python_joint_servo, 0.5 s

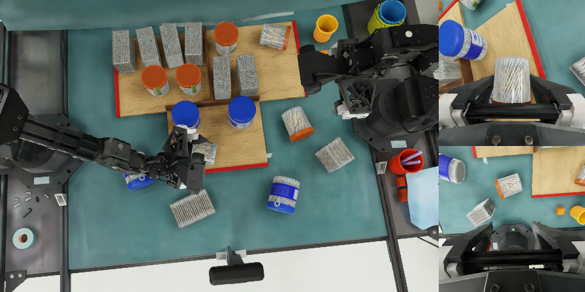R joints -2 -31 32 0 86 0, 6 -258 229, 1 7 -100, 100 -2 0, 67. L joints -19 9 39 75 25 -61, -57 50 55, 21 -62 -75, -86 25 -45, 59. Camera -236 12 930, 21 -1 -98, -10 -99 -1
right.servo_j([-0.026, -0.542, 0.550, -0.004, 1.501, -0.003])
right.gripper.move(0.067)
left.servo_j([-0.337, 0.157, 0.688, 1.310, 0.441, -1.067])
left.gripper.move(0.059)

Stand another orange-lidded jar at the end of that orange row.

left.servo_j([-0.456, 0.083, 0.495, 0.593, 0.845, -0.356])
left.gripper.move(0.038)
